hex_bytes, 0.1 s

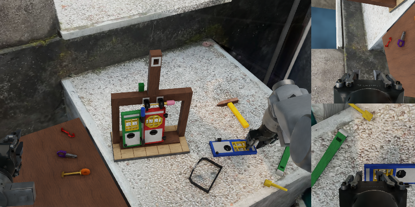R 384 854 695, -3 97 26, -99 0 -13, 35. L -306 684 556, -6 34 94, 2 94 -34, 36. Camera 869, 5 69 72, 100 -7 0

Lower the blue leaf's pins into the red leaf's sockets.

8027FA7FE800800800B26800800800800800800A59
